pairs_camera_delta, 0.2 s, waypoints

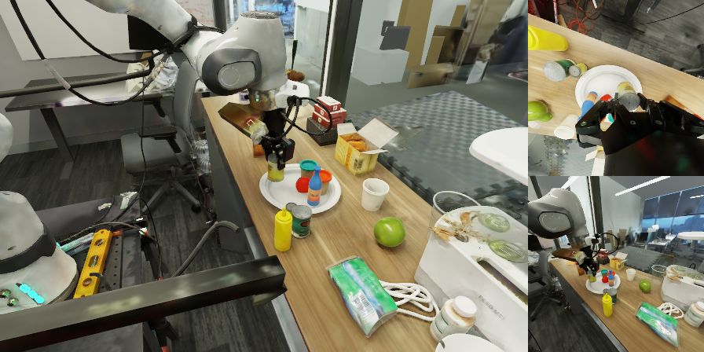R 29 -37 750, 10 75 65, -59 -49 65, 43. Camera 505, 0 -81 -59

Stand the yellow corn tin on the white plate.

position x=+13 y=+21 z=-9 rotation rx=-0.7 ry=+4.7 rz=+3.0 grip=-40
